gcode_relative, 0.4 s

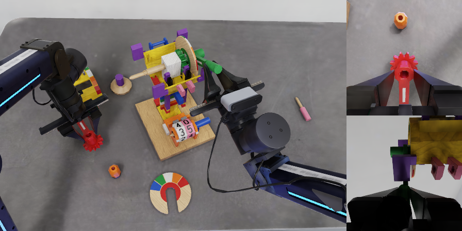R 376 -89 280, 88 42 23, -43 90 1, 18. L 310 207 84, -23 -17 -96, -61 79 1, 30. Camera 8 -2 700, 51 -2 -86, 0 -100 2

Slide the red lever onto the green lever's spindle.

T1 G91 G1 X0.0 Y0.0 Z0.0 A0.0 B0.0 C0.0 S0.0
T2 G91 G1 X20.1 Y-12.7 Z-0.9 A-6.9 B-11.0 C-6.9 S0.0
